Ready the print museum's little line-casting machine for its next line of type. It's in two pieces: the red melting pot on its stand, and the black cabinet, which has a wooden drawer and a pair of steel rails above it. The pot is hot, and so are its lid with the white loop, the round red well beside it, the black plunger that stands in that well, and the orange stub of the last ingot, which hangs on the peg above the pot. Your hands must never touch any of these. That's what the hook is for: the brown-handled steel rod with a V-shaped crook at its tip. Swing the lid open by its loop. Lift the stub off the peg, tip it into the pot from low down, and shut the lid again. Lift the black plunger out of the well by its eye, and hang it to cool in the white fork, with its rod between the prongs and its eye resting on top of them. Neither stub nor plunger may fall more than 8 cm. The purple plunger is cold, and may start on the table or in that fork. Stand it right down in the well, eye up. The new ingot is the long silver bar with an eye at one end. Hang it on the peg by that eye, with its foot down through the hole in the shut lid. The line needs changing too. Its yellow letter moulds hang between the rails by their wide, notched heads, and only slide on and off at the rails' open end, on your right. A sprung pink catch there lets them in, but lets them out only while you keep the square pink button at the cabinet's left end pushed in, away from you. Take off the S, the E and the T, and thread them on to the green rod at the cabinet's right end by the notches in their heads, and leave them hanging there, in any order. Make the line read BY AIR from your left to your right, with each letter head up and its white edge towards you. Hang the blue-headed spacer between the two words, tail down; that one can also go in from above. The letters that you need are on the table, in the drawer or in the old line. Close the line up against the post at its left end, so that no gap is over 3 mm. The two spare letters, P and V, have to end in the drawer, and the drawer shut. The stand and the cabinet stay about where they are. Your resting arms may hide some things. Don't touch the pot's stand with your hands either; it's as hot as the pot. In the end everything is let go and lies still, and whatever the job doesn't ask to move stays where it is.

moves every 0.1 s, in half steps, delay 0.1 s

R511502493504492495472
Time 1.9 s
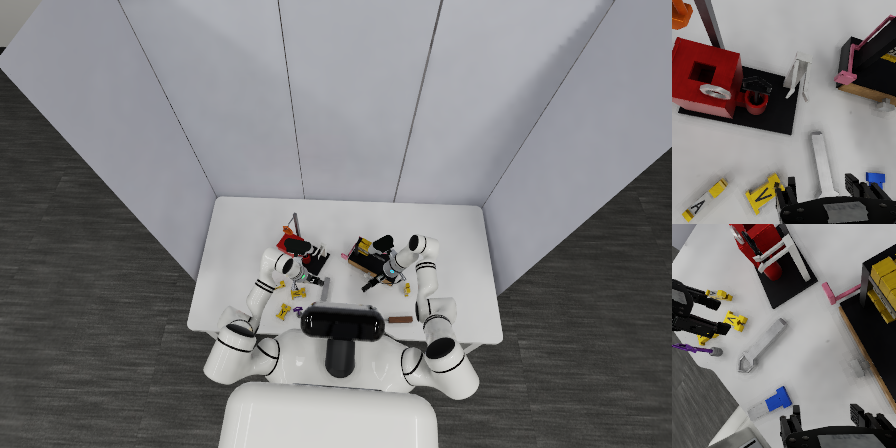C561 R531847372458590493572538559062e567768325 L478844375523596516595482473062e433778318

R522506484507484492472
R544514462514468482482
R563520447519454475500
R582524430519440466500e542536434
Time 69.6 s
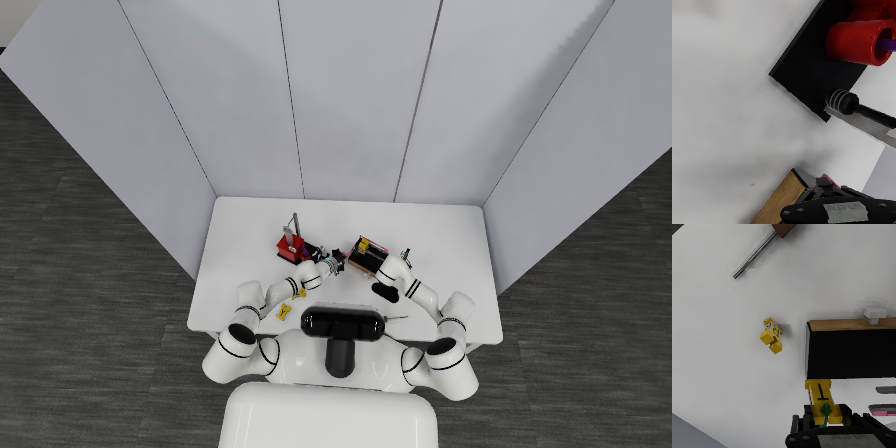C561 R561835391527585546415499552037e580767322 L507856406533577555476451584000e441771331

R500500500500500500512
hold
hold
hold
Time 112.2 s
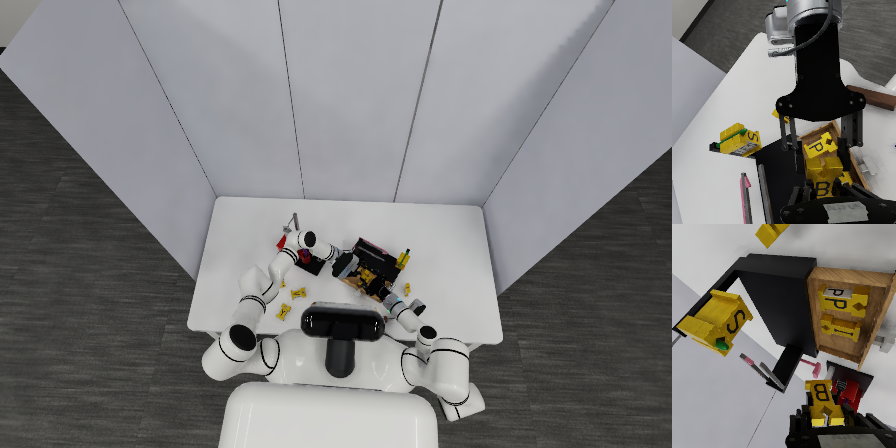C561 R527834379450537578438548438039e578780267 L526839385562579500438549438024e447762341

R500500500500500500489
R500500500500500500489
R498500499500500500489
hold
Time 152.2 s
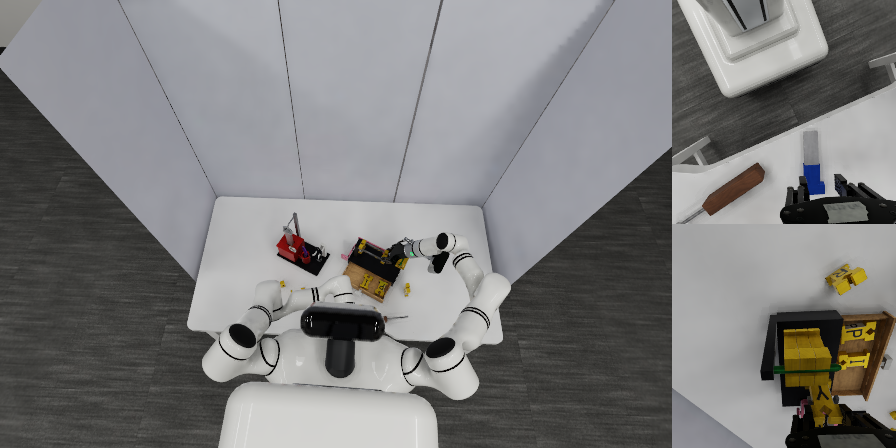C561 R546833398453584526450499413036e598746328 L509857351505599513409500541037e453770331

R457502522
R450504526
R445502528
R445502528
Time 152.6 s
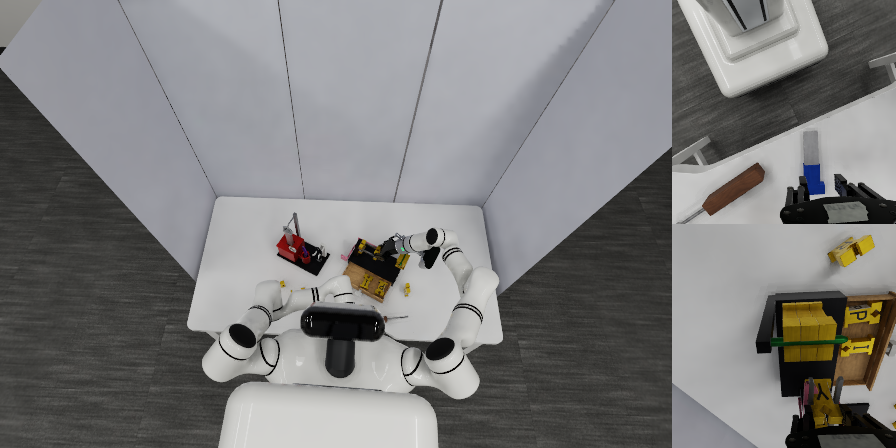C561 R538834403453584526450499413036e591746333 L509857351505599513409500541037e453770331

R455504523
R462504519
R470502514
R475502511
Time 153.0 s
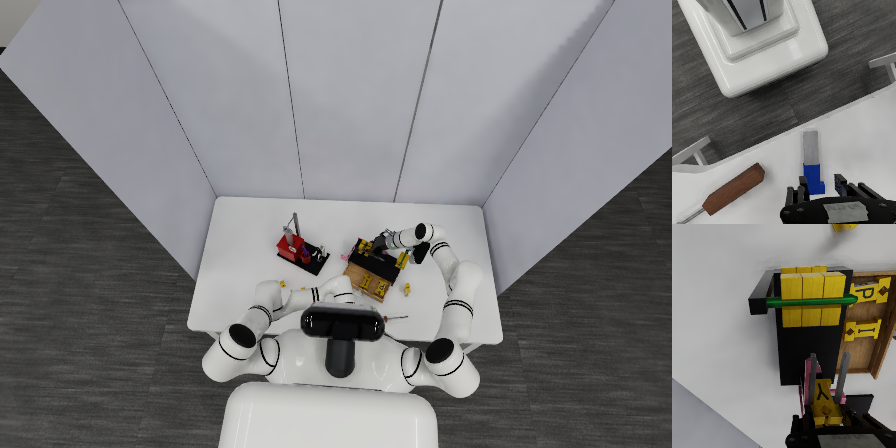C561 R531834407453584526450499413036e583747337 L509857351505599513409500541037e453770331

R486502506
R491502501
R494502500
R496502501
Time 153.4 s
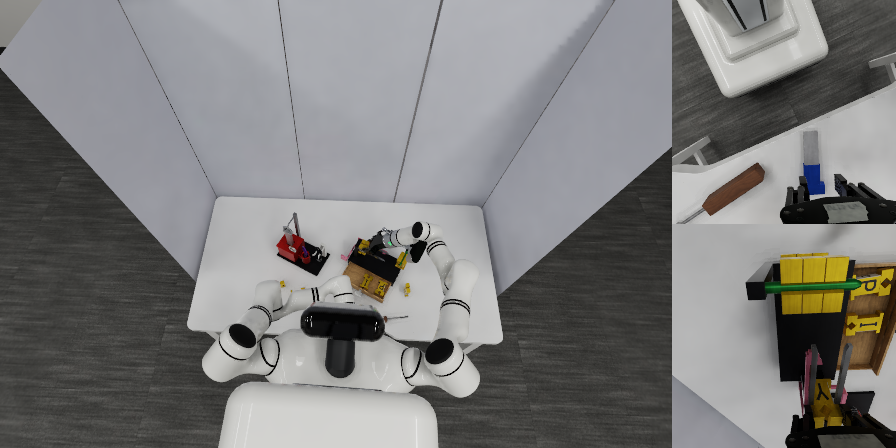C561 R529834408453584527450500413036e581747338 L509857351505599513409500541037e453770331

R496502501
R496502501
R496500501
hold
hold
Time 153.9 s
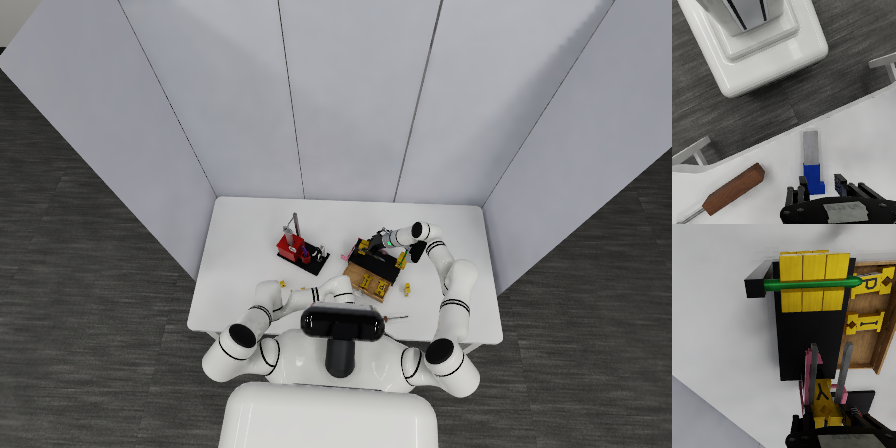C561 R529834408453584527450500413036e581747338 L509857351505599513409500541037e453770331

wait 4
R501500498500500500515 L503516503
R501500498500500500515 L507530504
R503502499500500500512 L505542504
R506502500 L507546504e518488508
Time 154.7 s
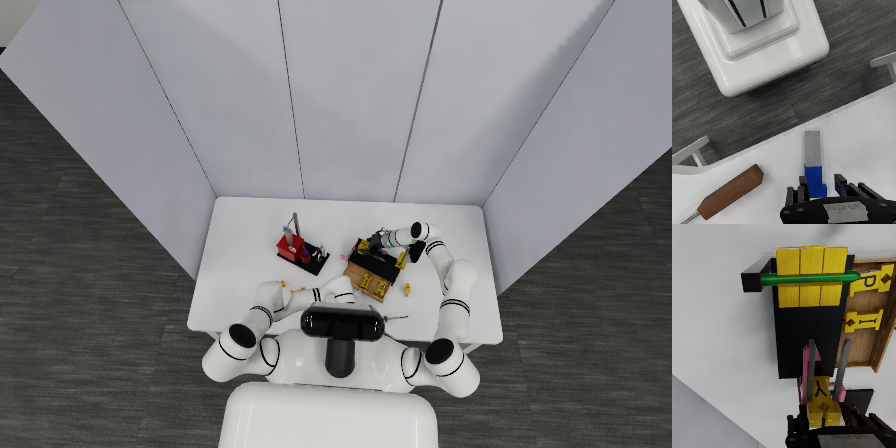C561 R528834408453584527450500413049e581747338 L509861352505599513409500541037e454770331

R513484494 L503538503e517484514
R518466489 L503526505
R530462493 L498514506
R531468495 L500506500
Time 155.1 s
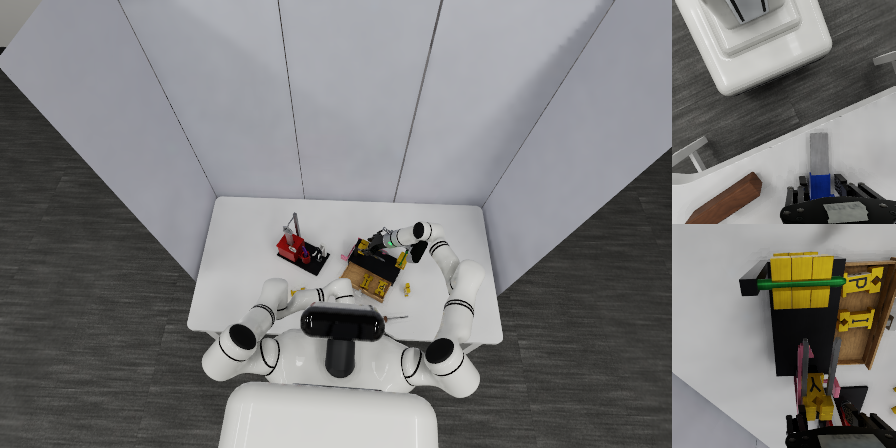C561 R529830406452584526450499413050e585745337 L510868353505599513409500541037e457768332

R520484496 L503502497e505488512
R511494499 Le505488512
R504500499 L497500503
L495500503
